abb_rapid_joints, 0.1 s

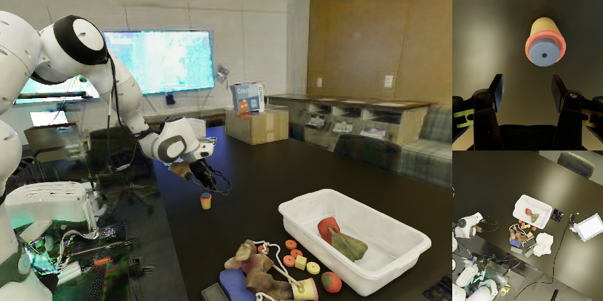R joints 64 48 -22 -112 30 173 6, 535 404 106, 34 8 -94, -28 96 -1, 56. Camera 290 -446 557, 35 88 -31, 92 -38 -6
MoveAbsJ [63.6,47.7,-21.7,-111.7,29.6,173.0,5.9], vmax, fine, tool0;
g_MoveTo 56.3;

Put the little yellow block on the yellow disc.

MoveAbsJ [57.1,42.0,-17.8,-117.8,30.1,175.2,-1.6], vmax, fine, tool0;
g_MoveTo 56.1;
